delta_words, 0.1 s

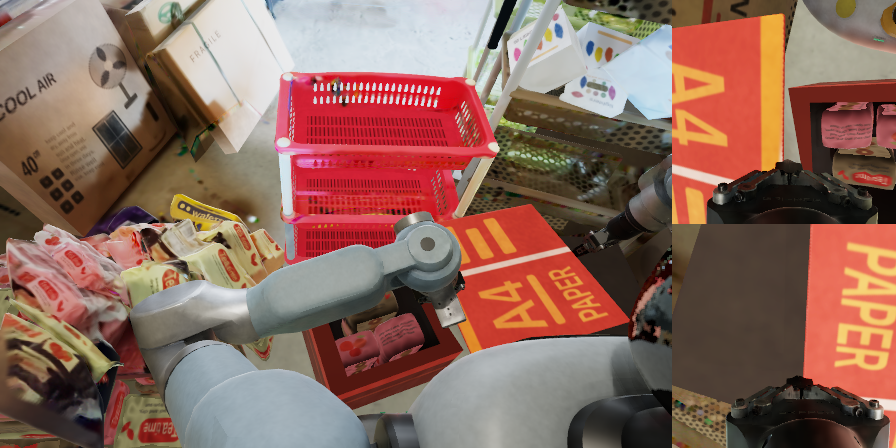R 569 731 459, -16 98 11, -91 -11 -41, 0. L 263 736 355, 37 90 23, -89 42 -20, 0. Camera 1227, 5 81 58, 100 -6 0

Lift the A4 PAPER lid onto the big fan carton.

R right 29 up 1 near 4 tipnear 1 tipleft 2 L right 42 up 4 away 4 tipaway 1 cw 1 tipright 3
